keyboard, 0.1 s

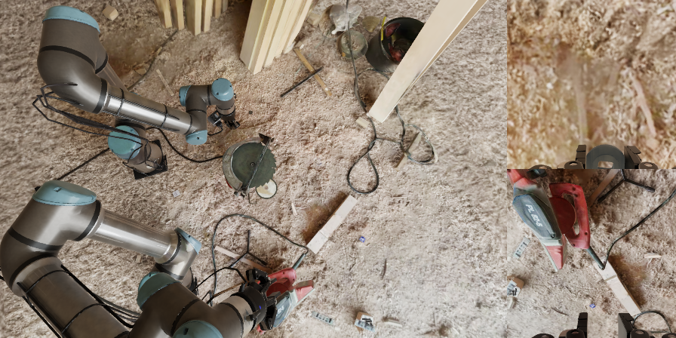R 52 734 -141, 48 87 13, -28 1 96, 30. L -112 1137 490, -1 100 0, -68 0 73, 36. Camera 1172, 0 97 23, 100 0 0

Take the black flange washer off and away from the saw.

R> x1 L> x11
